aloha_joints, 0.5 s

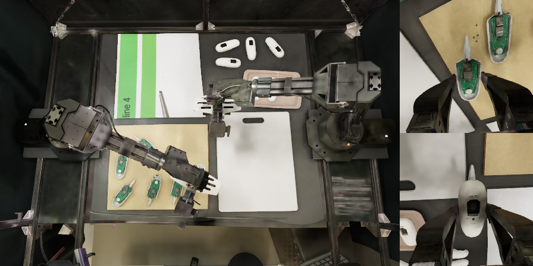R joints -9 21 4 0 66 -99, 68 -38 68, 0 0 -100, 0 100 0, 37. L joints -22 28 -8 1 71 87, -168 27 60, 1 1 -100, 34 94 1, 36. Camera -218 16 986, 22 0 -98, 0 -100 0
[-0.382, 0.496, -0.136, 0.012, 1.231, 1.519, 0.55, -0.161, 0.364, 0.062, 0.008, 1.146, -1.724, 0.57]

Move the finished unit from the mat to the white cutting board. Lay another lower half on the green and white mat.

[-0.064, 0.340, 0.077, 0.020, 1.148, 1.666, 0.47, 0.127, 0.012, 0.562, 0.014, 0.988, -1.448, 0.48]
